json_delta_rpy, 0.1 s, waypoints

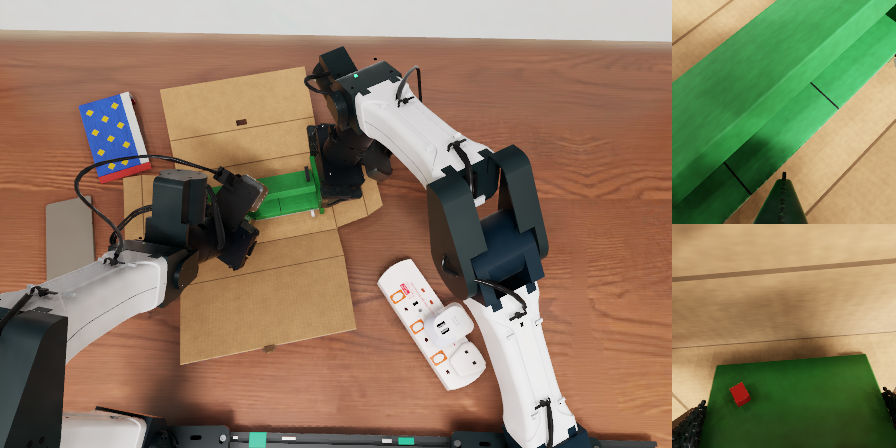R 421 36 45, -7 36 -93, -98 -22 -1, 87. L 336 151 52, 54 -36 -76, -56 -83 -1, 0. Camera 43 1 750, 39 1 -92, 2 -100 -1

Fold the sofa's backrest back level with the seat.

{"right": {"position": {"x": -0.9, "y": -0.1, "z": -1.6}, "rotation": {"roll": -0.3, "pitch": -0.1, "yaw": -0.4}, "grip": 0.45}, "left": {"position": {"x": 9.6, "y": 6.1, "z": 7.2}, "rotation": {"roll": 0.6, "pitch": -1.4, "yaw": 2.3}}}
